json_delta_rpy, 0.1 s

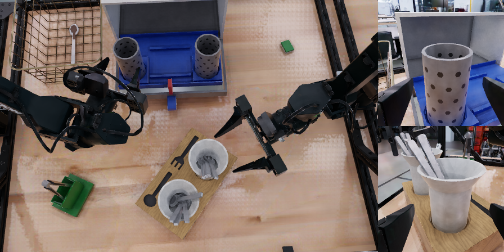R -138 -103 114, -35 92 -19, 93 36 0, 79. L 69 119 142, 91 -40 -12, -40 -92 0, 71. Camera -312 -15 791, 33 -1 -94, -7 -100 -1

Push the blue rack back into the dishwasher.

{"right": {"position": {"x": 17.1, "y": -8.7, "z": -3.9}, "rotation": {"roll": -4.7, "pitch": 0.8, "yaw": -3.1}}, "left": {"position": {"x": -8.6, "y": 2.4, "z": 4.3}, "rotation": {"roll": 0.1, "pitch": 1.0, "yaw": -1.8}, "grip": 0.90}}
